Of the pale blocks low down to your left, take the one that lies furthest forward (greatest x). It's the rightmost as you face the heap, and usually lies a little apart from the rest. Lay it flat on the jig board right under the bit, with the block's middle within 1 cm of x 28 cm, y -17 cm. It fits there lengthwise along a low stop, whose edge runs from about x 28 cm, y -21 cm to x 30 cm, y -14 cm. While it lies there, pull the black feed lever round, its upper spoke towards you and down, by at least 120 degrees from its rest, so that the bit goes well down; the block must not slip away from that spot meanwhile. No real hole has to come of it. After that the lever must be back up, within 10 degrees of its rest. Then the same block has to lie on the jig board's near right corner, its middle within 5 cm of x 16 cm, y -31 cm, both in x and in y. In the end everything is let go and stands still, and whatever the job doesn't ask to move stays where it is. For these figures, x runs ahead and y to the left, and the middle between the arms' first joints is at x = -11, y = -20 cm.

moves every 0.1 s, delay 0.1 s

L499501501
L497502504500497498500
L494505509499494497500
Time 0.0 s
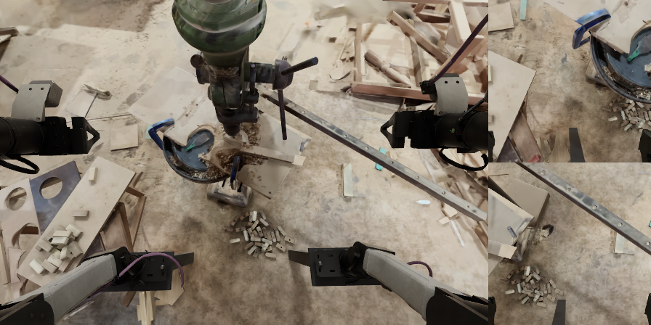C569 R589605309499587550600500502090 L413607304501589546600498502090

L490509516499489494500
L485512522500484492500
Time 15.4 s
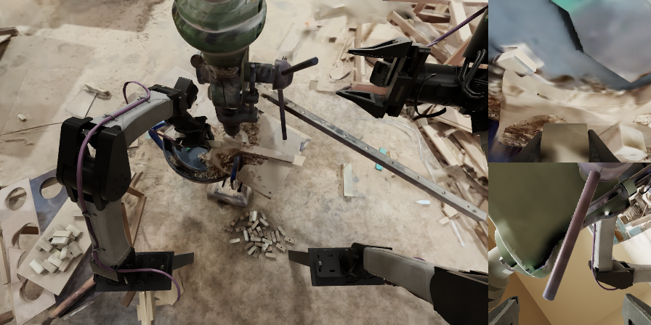C569 R545574320407518531498583444061 L476673330542590490518503598023

L509500509502500497490
L508501507501500497490
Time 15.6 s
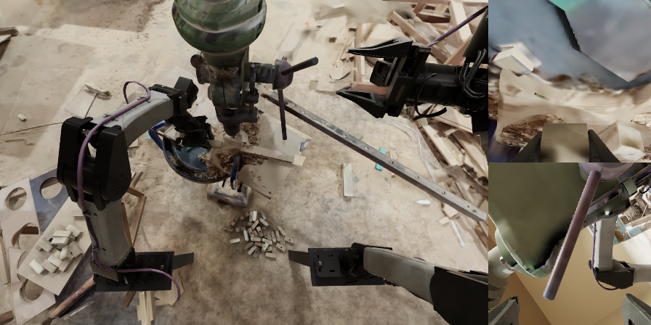C569 R545573320407518531498583444061 L476673331542590490518503598023

L506501504
L503500501
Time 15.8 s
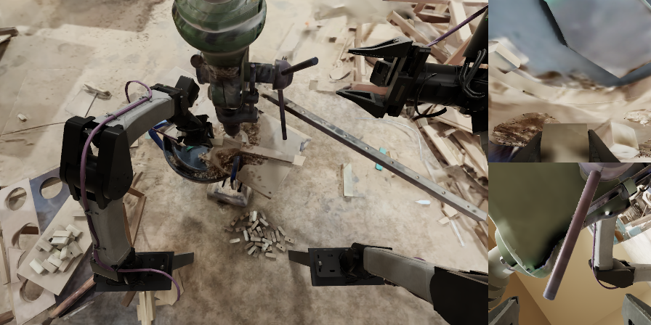C569 R545573320407518531498583444061 L477673332543590491518502598023

hold
hold
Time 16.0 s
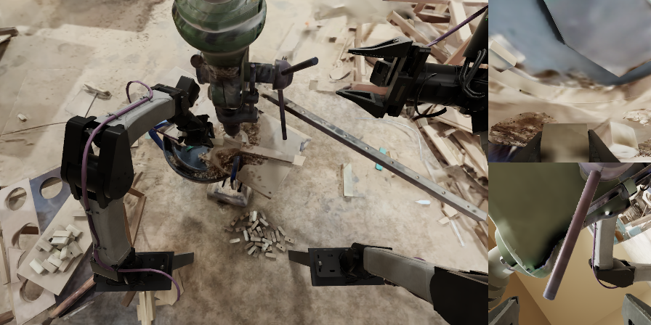C569 R545573320407518531498583444061 L478673332544589491518502598023

hold
hold
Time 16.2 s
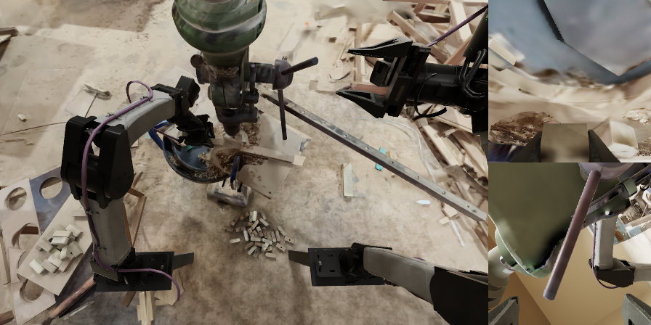C569 R545573320407518531498583444061 L478673332544589491518502598023

R493501503 L504501500
R485502505 L507504499
R475504510500501500495 L512506499500500499490
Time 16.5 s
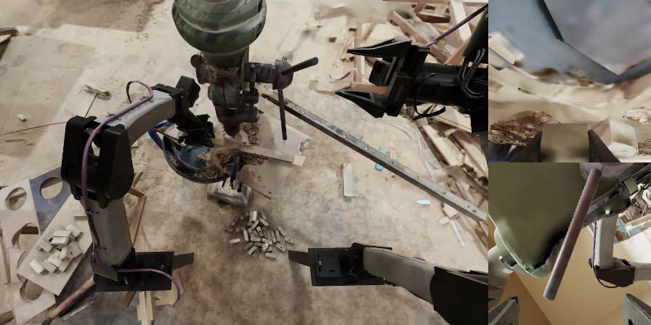C569 R544573320406518530499583445061 L478673332544589491518501598023

R471507514499503500495 L514509498
R480505513499504500500 L511508499
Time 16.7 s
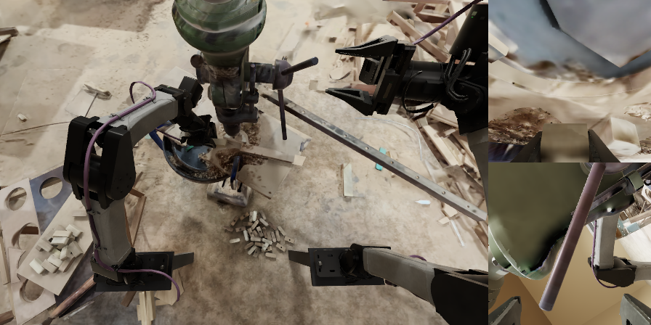C569 R539574320406518527500583444058 L481674332545589491518501598023

R483502513501505500494 L510507499
R486502514501505500494 L509506500
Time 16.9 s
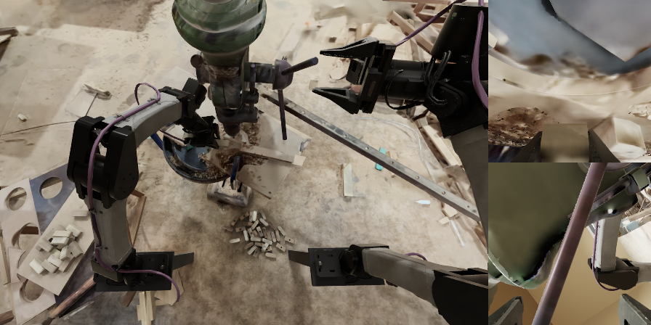C569 R534575322406519527500583444055 L483675332545589491518501598023

R485505513500504500500 L508505501
R491506511499504500500 L506504501
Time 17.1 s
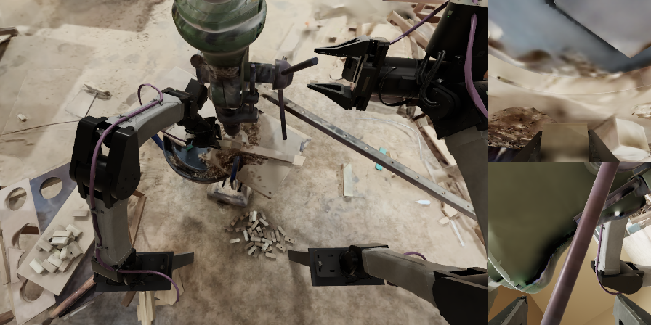C569 R531574322406518528500583445051 L484676332545589491518501598023

R494509512499504500491 L505504502
R494511513498504500491 L505503502
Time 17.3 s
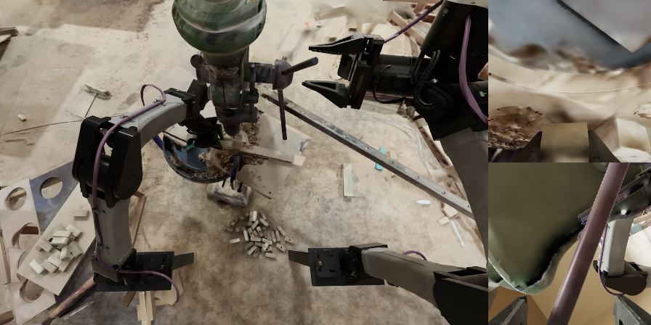C569 R529573323406518528499584446049 L485676332545589491518501598023

R492512512498503499500 L505504502
R493512512498503499500 L505504501
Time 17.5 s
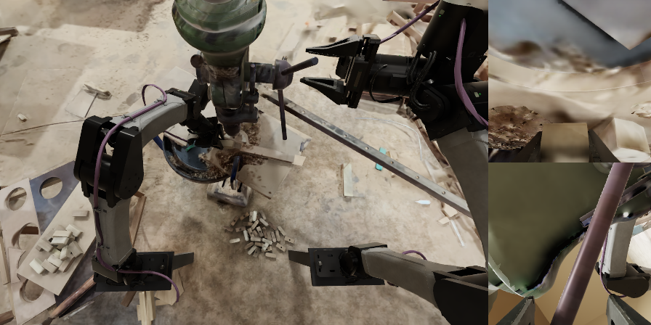C569 R528573323406517529499584446043 L486676332545589491518501598023

R494511511498504499495 L504504503
R495510511498504500495 L504504505
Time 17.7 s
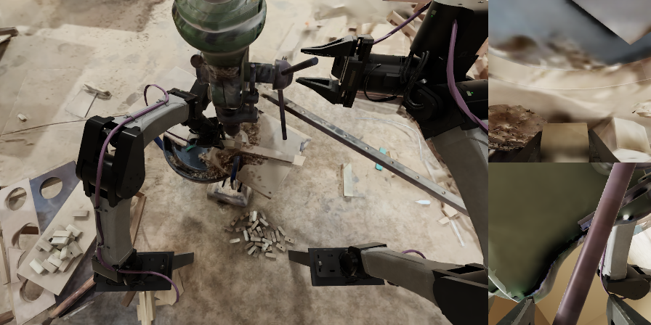C569 R526574324406518529499584445040 L487677333545589491518501598023

R497509509498503500500 L503504506
R499510509498503500500 L502505504
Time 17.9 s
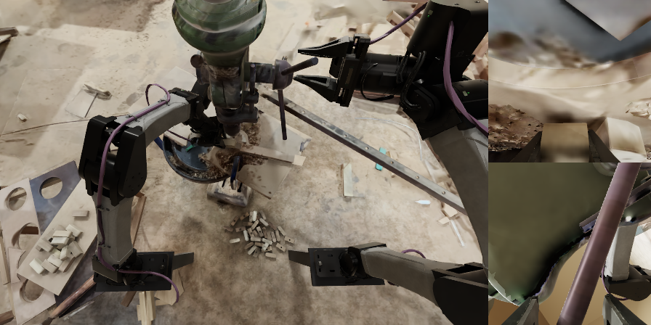C569 R525574324406518529499584446038 L488677334546589491518500598023

R501510508498503500500 L500504501
R501510508498503499500 L499503499
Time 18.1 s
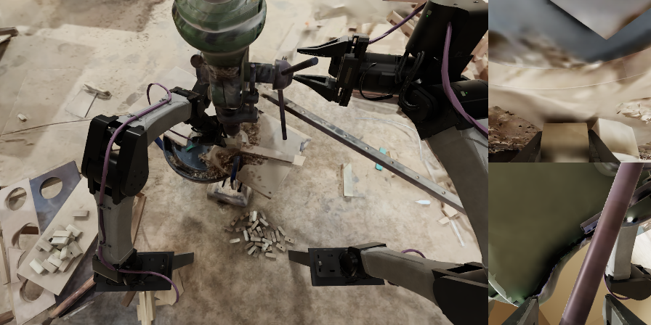C569 R525574325406518529499584446038 L488677335546589491518501598023

R501510507498502499500 L499502499
R501510507 L499502500
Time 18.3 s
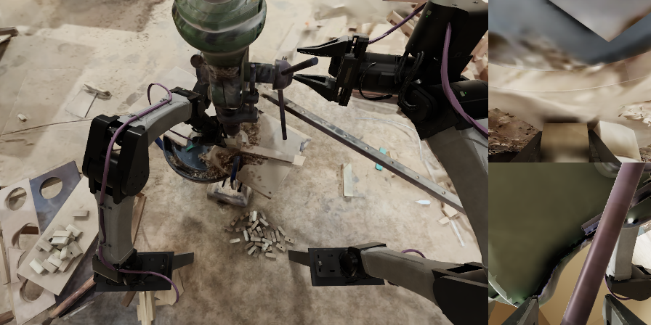C569 R525574325406518530499584446038 L488678335546589491518501598023

R500509506 L499502499
R500506504 L499502500
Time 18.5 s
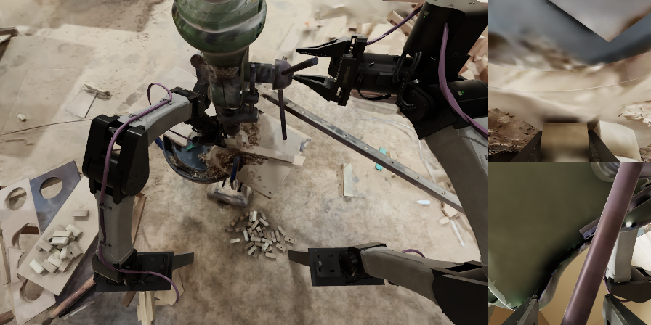C569 R525575326406518530499583445038 L488678335546589491518501598023

R500502502
hold
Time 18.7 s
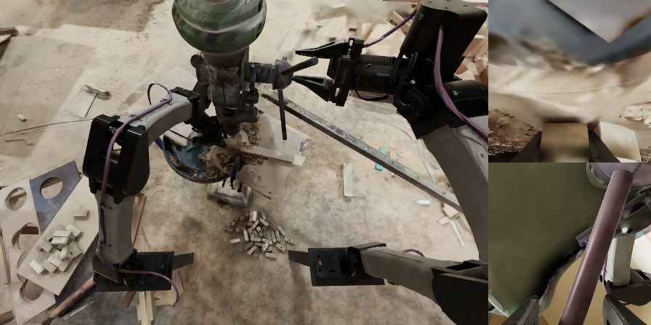C569 R525577327407519531498583444038 L488678335546589491518501598023

hold
hold
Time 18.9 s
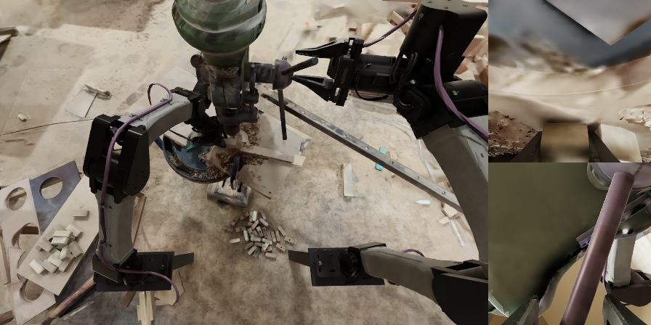C569 R525577327407519531498583444038 L488678334545589491518501598023

hold
R500500498500500500494 L499500500500500500514
R500501498501500500494 L499500500500500500505
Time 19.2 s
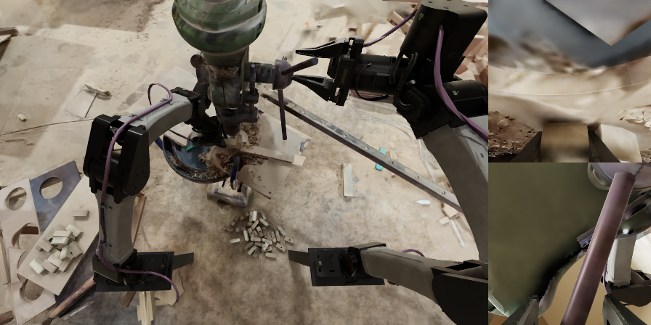C569 R525577327407519531498583444037 L488678334545589491518501598023

R500506492505499499494
R500509486510498497500 L500500503
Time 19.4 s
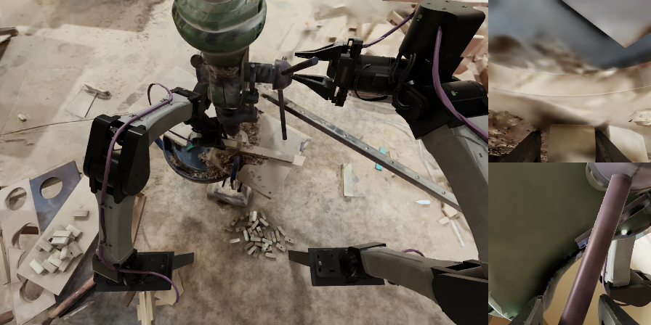C569 R525578327407519531498583444032 L488678334545589489518503598029

R500514478518497495500 L500500502
R499522470521495492500 L500500502
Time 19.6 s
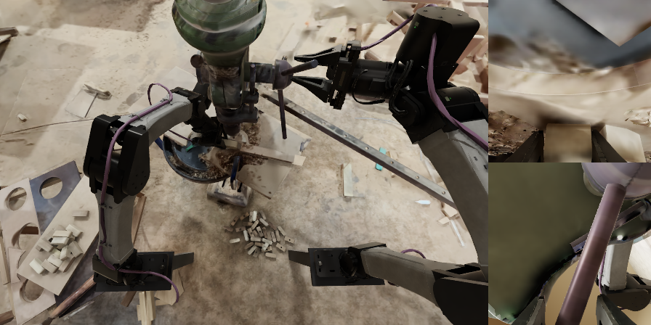C569 R526579326407518532499586449030 L488678334545589490518503598028

R498530469524494491500
R498534472525493490500
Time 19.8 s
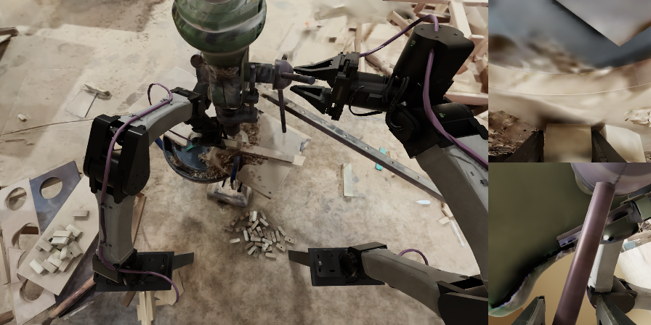C569 R526583322407518533503591458030 L488678334545589490518503598028

R498537477526492490500
R499539482527492489500
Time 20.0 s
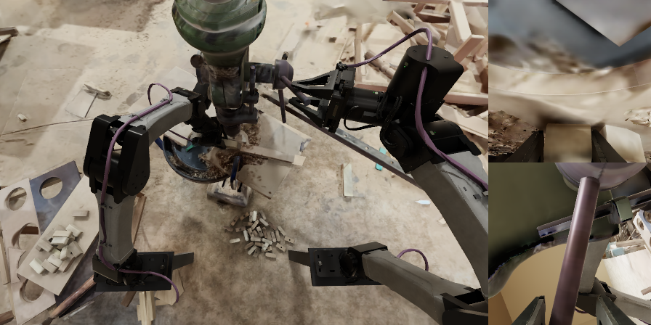C569 R526588318408518534507595470030 L488678334545589490518503598028

R499542487527492489500
R500546491526493489500
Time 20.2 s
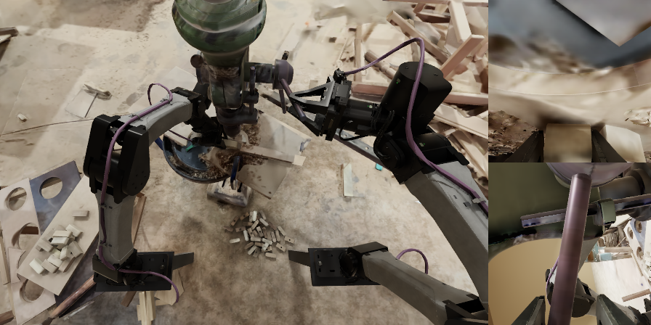C569 R525593316407517534512598484030 L488678334545589490518503598028

R500548497525493489500
R501549502524494488500
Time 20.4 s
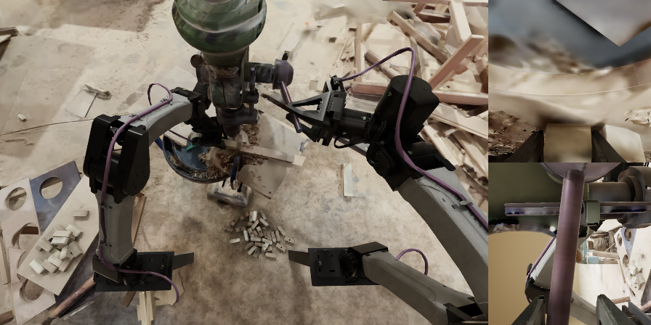C569 R525598315407516533517599498030 L488678334545589490518503598028

R502549509524494488500
R504551515524495488500
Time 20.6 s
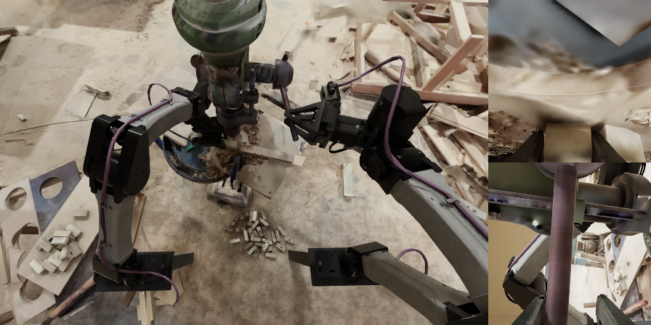C569 R525603315406516532521597513030 L488678334545589490518503598028

R506550521524496488500
R507548525524497488500
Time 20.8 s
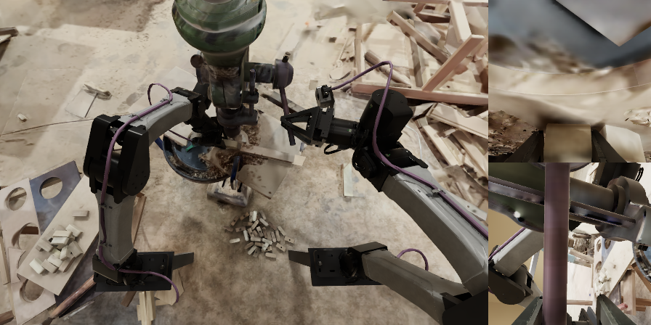C569 R524609316405516529524593527030 L488678334545589490518503598027

R509544531524499488500
R512544537523501488500
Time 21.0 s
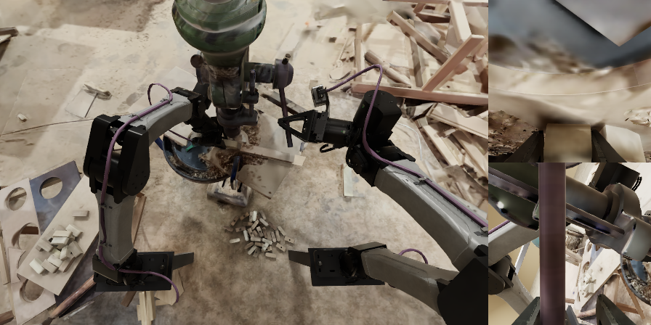C569 R524614318404515526525588542030 L488678334545589490518503598027

R514541543522503488500
R515536548522504488500
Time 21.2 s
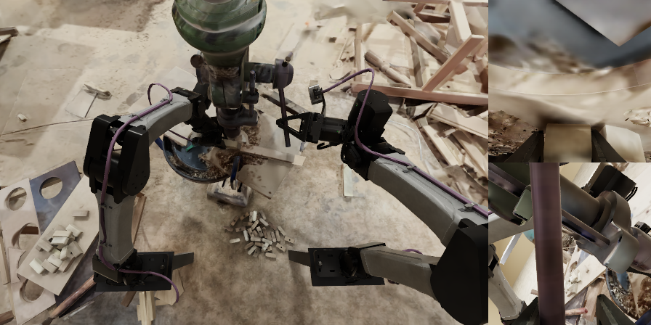C569 R524619321404514523525580554030 L488678334545589490518503598027

R516529553523505488500
R516522555523507488500
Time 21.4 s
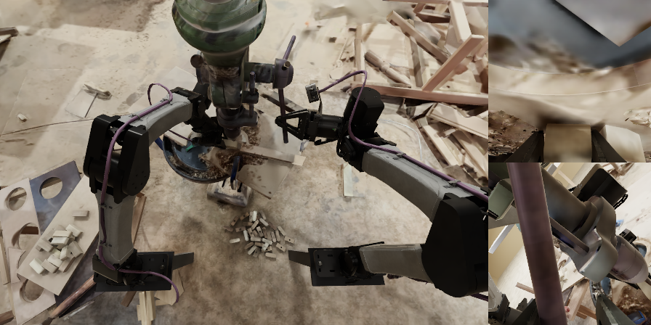C569 R524623326403514521525572564030 L488678334545589490518503598027

R516515547518509490500
R516508545516510490500
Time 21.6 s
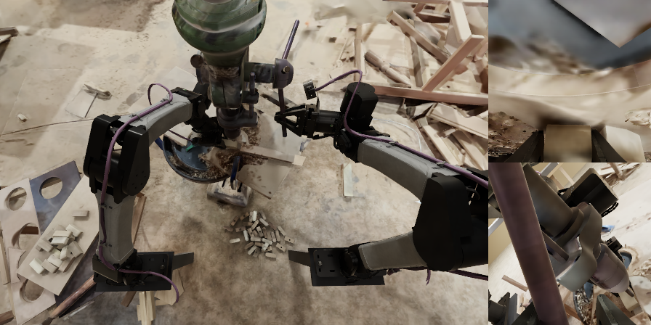C569 R524626330403515520525564573030 L488678334545589490518502598027

R517504544514510491500
R517503545514510492500
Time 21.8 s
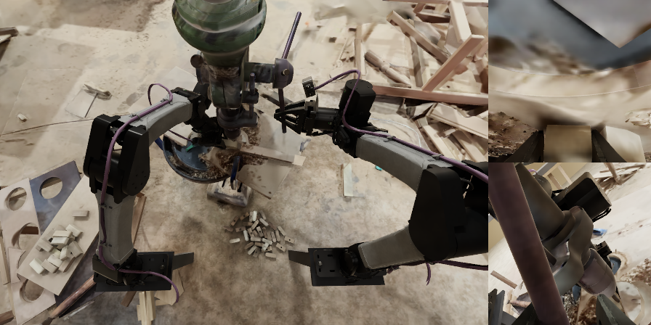C569 R524628333403516520525557578030 L488678334545589490518502598027

R517501544513511493500
R516499540511511493500
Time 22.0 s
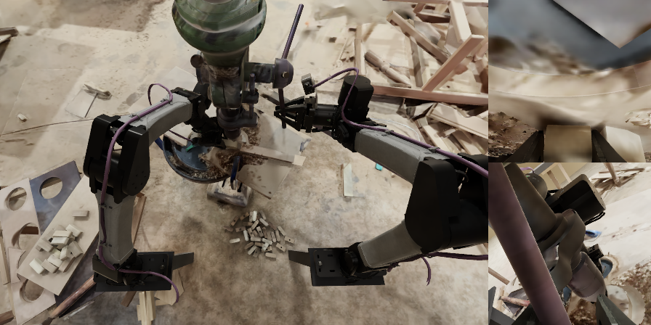C569 R525628335403516520525553581030 L488678334545589490518502598027

R516497538510512494500
R516495537509512494500
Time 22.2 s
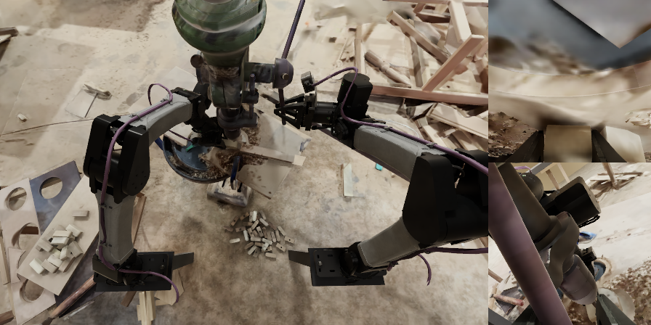C569 R525629337403516520525550583030 L488678334545589490518502598027

R516494537509512495500
R517493538510511495500
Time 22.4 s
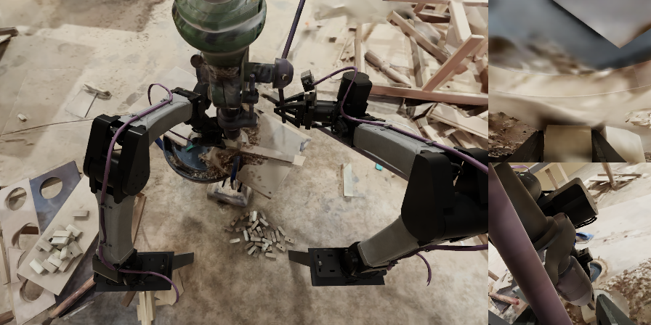C569 R525629339403517520525547585030 L488678334545589490518502598027

R517492538510511495500
R516492535508511495500
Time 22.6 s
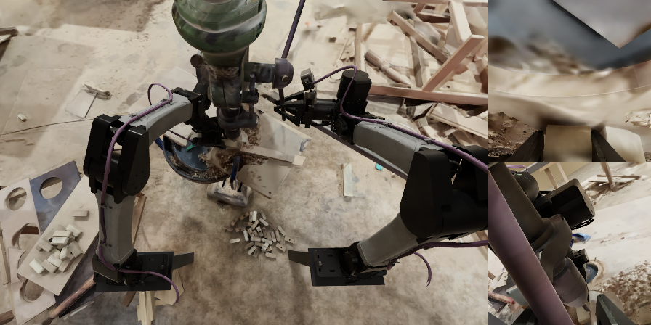C569 R525629340403517520525544586030 L488678334545589490518502598027

R516492532507512496500
R516492529506512496500
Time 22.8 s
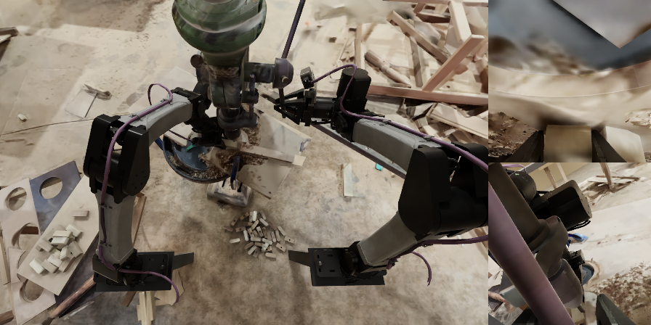C569 R525629341403517520525543587030 L488678334545589490518502598027

R516492529506512496500
R516492529506512497500
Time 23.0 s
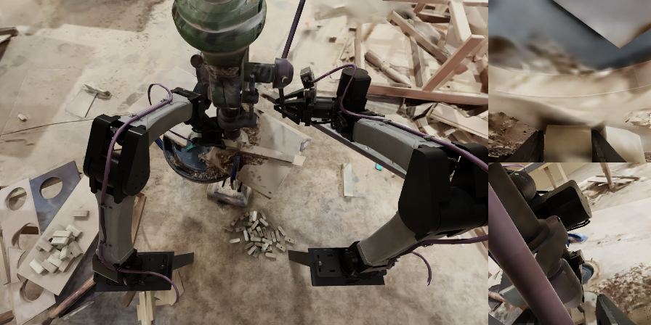C569 R525629341403517520525543587030 L488678334545589490518502598027

R516492529505512497500
R516492529505512497500
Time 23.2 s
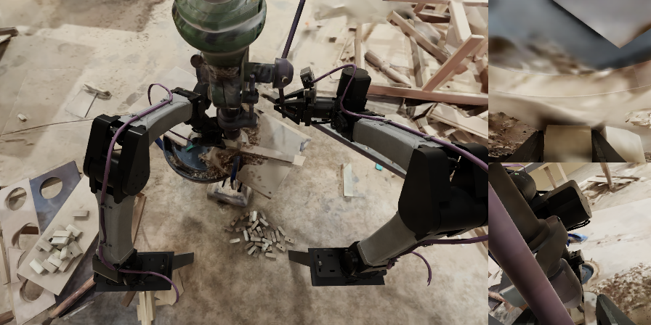C569 R525629341403517520525543587030 L488678334545589490518502598027

R516492529505512497500
R515493522501513498500
R514495515497514499500
R513496502489515501500
R512497490482516503500
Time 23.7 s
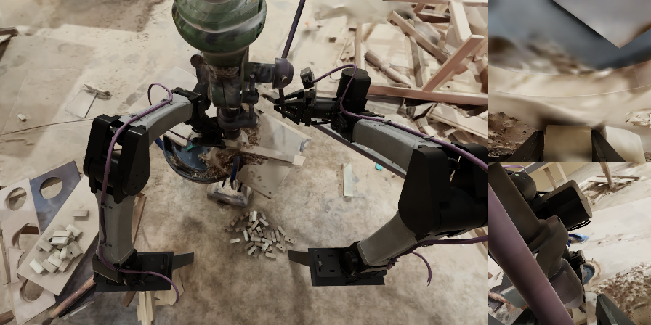C569 R525629340403517520525545585030 L488678334545589490518502598027

R511495484478517504500
R511495484475517504500
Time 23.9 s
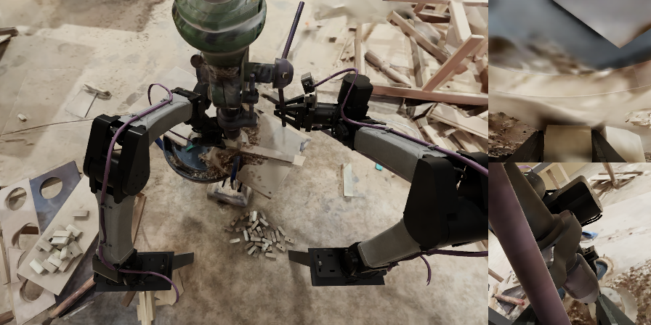C569 R524627333403515519525555580030 L488678334545589490518502598027

R511494485472518504500
R511494486469518504500
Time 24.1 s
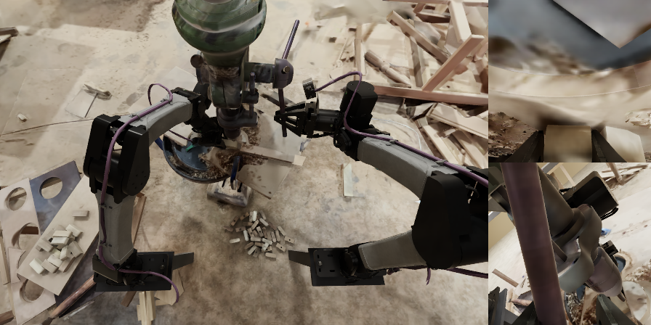C569 R524625328403514520524561576030 L488678334545589490518502598027

R510493486467518504500
R510494486465518504500
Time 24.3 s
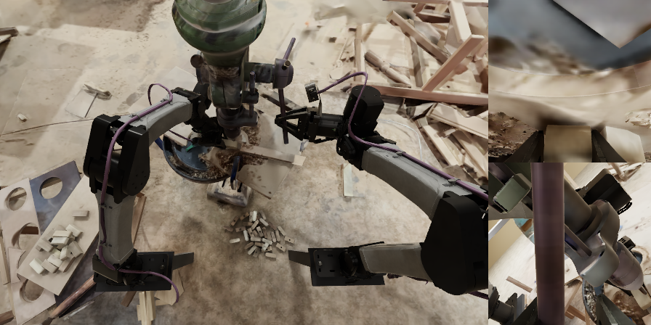C569 R524620323403514522525571565030 L488678334545589490518502598027

R509492486464516504500
R508490484463514505500
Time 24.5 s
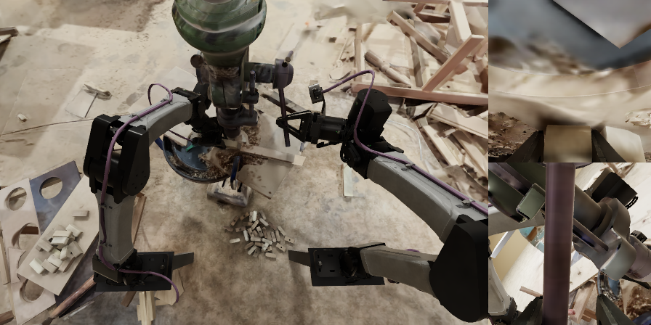C569 R524616320404513525526577558030 L488678334545589490518502598027

R506489485462512505500
R505489485460511506500
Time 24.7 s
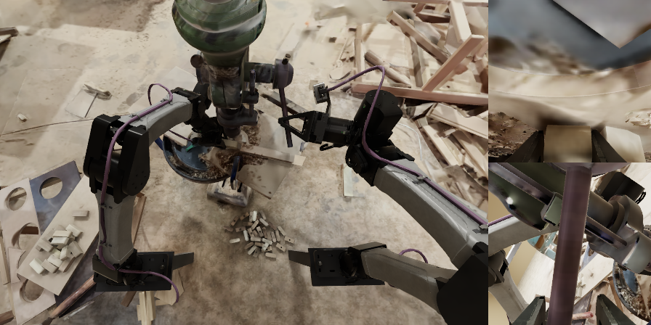C569 R524611317405513528525584547030 L488678334545589490518502598027

R504486488460509506500
R502481490460508506500
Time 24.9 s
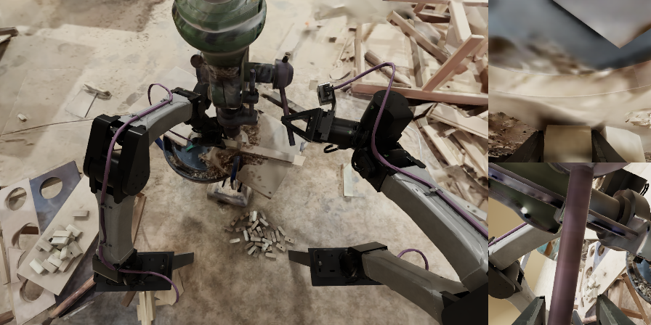C569 R525606316406514530524591533030 L488678334545589490518502598027

R502477493461507507500
R501475495462506507500
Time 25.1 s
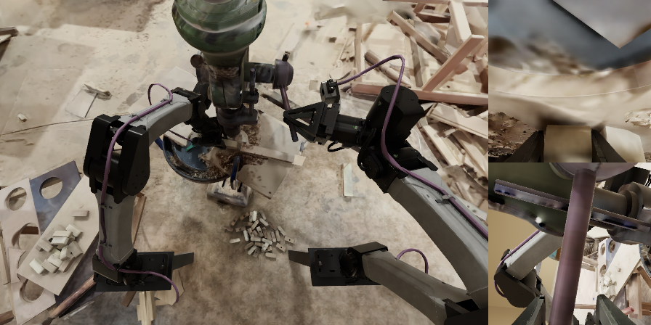C569 R525601315406514532521596519030 L488678334545589490518502598027

R501475498462505507500
R500473500463505507500
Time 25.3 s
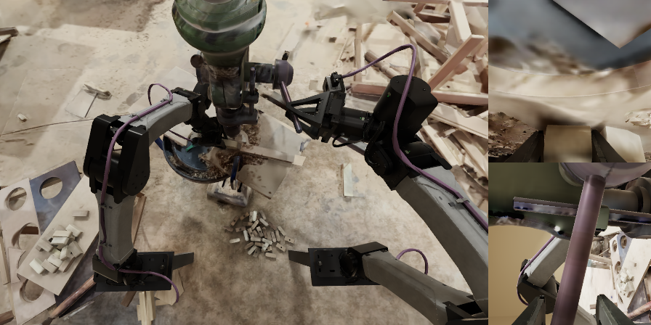C569 R525595316407515533517598505030 L488678334545589490518502598027

R500474504463504508500
R500476508463503508500
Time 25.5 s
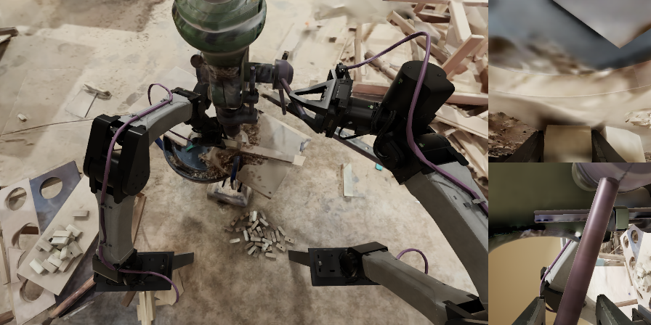C569 R525588317407515535513599491030 L488678334545589490518502598027

R500478512463502509500
R500478514464501509500
